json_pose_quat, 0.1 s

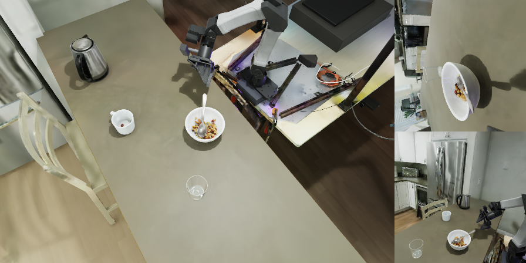R 262 -60 140, 71 49 -50, -40 -30 -86, 74. Camera 772 551 1094, -30 -40 -86, -80 60 0
{"arm": {"position": [0.262, -0.060, 0.140], "rotation": [0.438, -0.771, 0.396, -0.239], "gripper": 0.074}}

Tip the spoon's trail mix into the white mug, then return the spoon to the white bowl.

{"arm": {"position": [0.260, -0.058, 0.142], "rotation": [0.430, -0.774, 0.399, -0.238]}}
